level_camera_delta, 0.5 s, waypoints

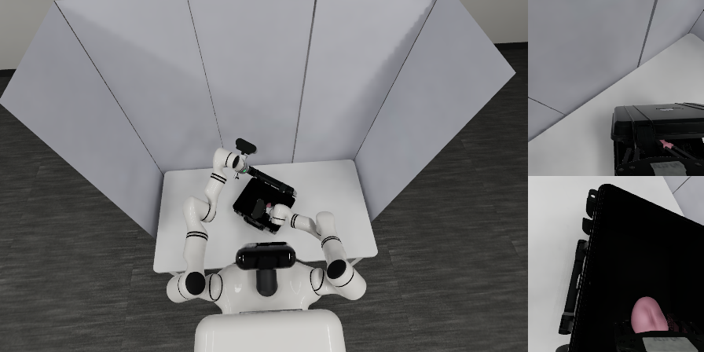R 29 1434 579, -9 88 46, 37 -40 84, 60. L -70 1179 666, 20 92 34, 87 0 -50, 22. Camera 1512, 0 88 48, 100 0 0

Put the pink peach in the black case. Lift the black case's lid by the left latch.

R559408459501501499501 L500500500500500500478
